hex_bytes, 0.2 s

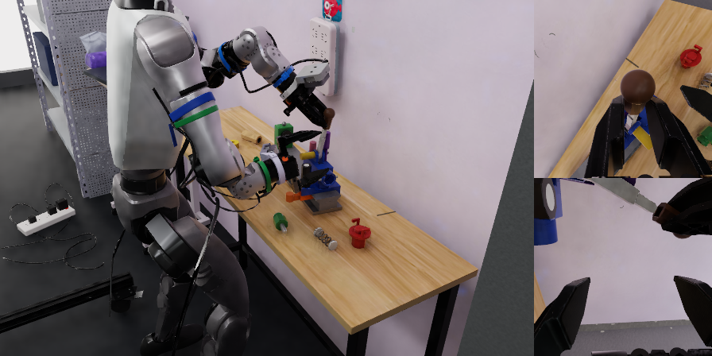R 108 422 870, 91 -18 38, -23 -97 8, 78. L 122 380 936, 71 68 -19, -44 22 -87, 18. Camera 585, 0 48 88, 100 0 0

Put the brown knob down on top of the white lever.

8008008008008008000247EF80A8027E780A803FFF
